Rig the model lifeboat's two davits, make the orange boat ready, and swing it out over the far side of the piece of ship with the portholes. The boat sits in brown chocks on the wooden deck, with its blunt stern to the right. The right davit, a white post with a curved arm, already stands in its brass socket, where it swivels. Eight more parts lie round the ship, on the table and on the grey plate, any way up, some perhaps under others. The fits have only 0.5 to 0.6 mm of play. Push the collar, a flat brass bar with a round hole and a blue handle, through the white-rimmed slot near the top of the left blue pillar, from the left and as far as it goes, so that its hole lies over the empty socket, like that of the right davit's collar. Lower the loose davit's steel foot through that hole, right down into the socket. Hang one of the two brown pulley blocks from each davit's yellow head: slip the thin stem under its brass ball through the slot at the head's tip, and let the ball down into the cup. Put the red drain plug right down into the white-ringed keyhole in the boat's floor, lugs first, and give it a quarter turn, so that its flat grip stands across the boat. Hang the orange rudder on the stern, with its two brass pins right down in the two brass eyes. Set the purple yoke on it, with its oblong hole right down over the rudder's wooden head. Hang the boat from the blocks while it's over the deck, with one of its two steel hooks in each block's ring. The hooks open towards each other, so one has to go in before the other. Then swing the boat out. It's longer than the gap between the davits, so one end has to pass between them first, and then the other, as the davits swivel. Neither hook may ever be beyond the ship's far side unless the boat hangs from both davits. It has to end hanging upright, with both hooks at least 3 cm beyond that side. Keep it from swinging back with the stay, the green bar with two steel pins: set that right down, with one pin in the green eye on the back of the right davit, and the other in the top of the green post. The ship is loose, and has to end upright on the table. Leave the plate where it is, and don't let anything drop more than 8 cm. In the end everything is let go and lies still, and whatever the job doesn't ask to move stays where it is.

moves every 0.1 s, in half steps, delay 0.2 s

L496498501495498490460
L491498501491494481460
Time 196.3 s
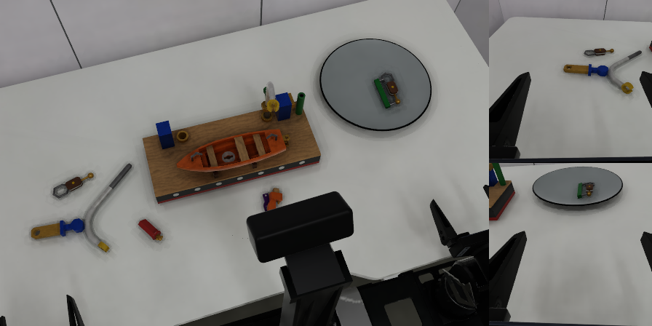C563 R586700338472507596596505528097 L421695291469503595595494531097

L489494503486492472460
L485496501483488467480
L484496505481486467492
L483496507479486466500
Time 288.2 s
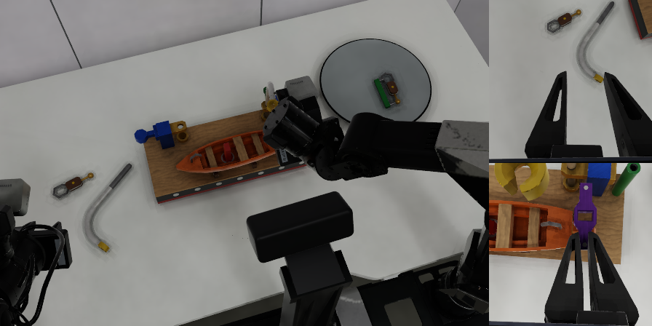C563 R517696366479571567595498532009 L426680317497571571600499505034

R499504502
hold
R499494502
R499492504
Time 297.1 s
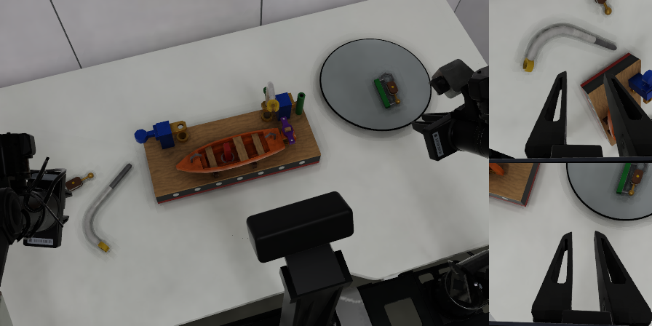C563 R566680360463571560585500552020 L426696331504590543504457590034

L503522511488468484500
L503522511488470486500
L503522511488470486500
L503524509486468485500
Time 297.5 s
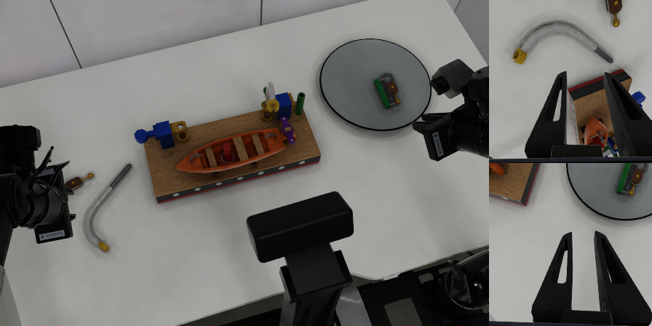C563 R566680360463571560585500552020 L426699333505593538478464591034

L503524509486468485500
L505524512487468488500
L505524510487468488500
L505524510487468488500
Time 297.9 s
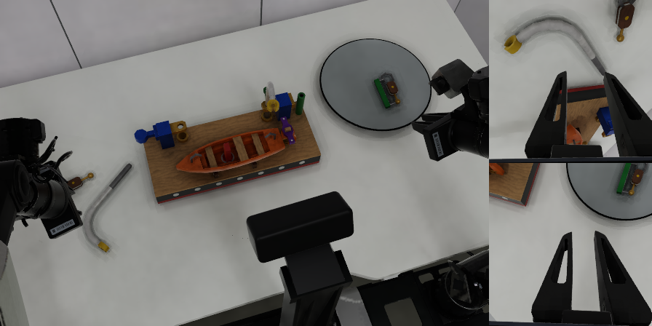C563 R566680360463571560585500552020 L426703335506595532454475585034

L503524509487468489500
L502524507487470489500
L503518505490482493500
L501516503491484495500
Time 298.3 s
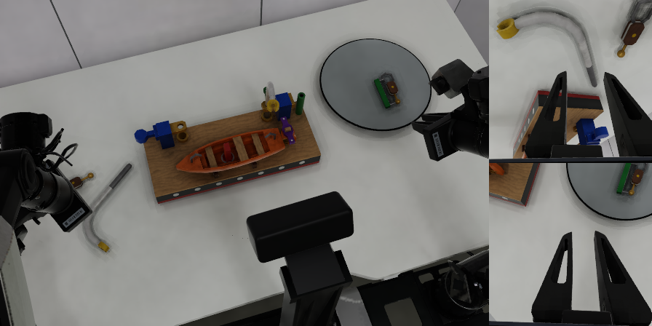C563 R566680360463571560585500552020 L427707337508596526433485573034

L503514505491478495500
L503516505492478493500
L503516505491480495500
L501516504493482496500
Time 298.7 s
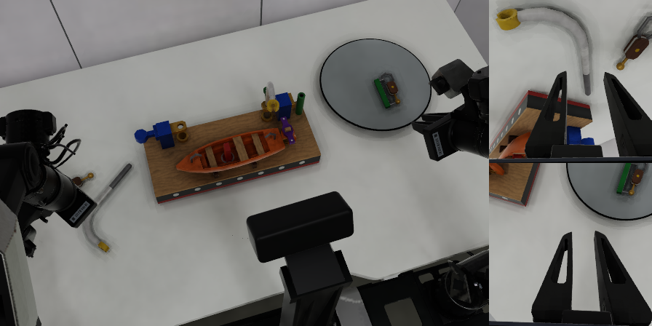C563 R566680360463571560585500552020 L427709338508597522422492563034

L503510503495490496500
L502506501
hold
hold
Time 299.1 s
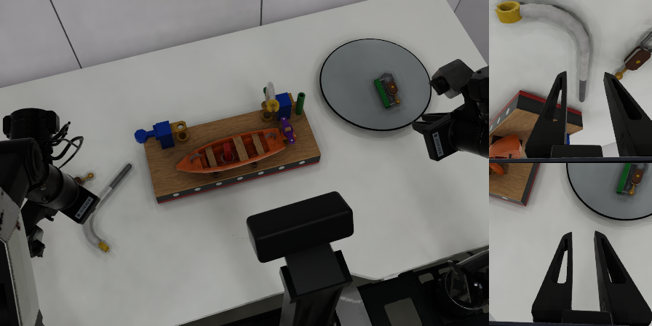C563 R566680360463571560585500552020 L427712338509598519416497555034

hold
L503520511499500491491
L506534521497500484491
L501534517495498488494
L500532513497498491493
L502526513499500491494
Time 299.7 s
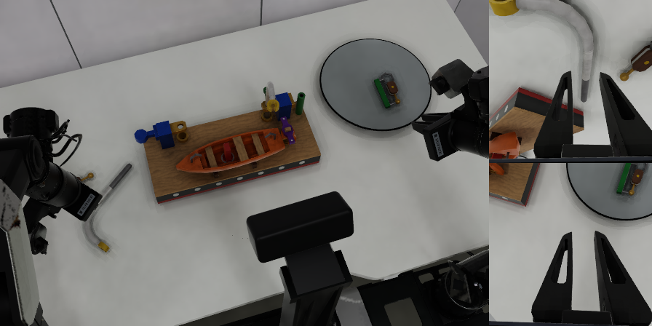C563 R566680360463571560585500552020 L429715340515597518416503555026

L501524511499500491500
L501524509498500493500
L499516504
L499514502
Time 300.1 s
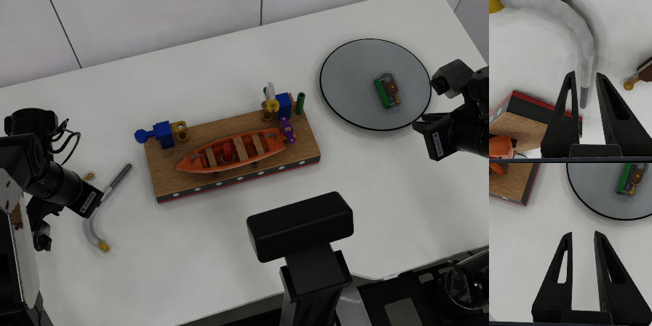C563 R566680360463571560585500552020 L429719343521596518417508554021

L501514503
L503516503
L506518502
L504514501
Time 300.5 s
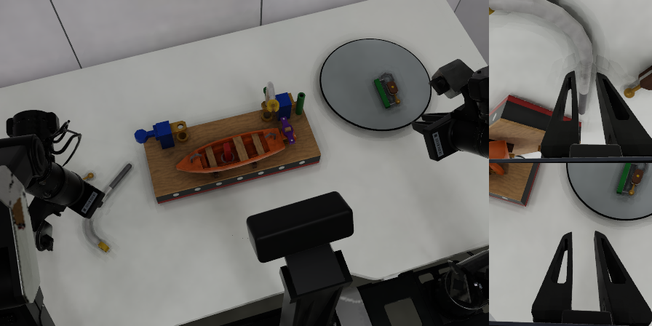C563 R566680360463571560585500552020 L429721343521596518416509554021

L503508499
hold
L502500501500502500480
L502500501500502500480
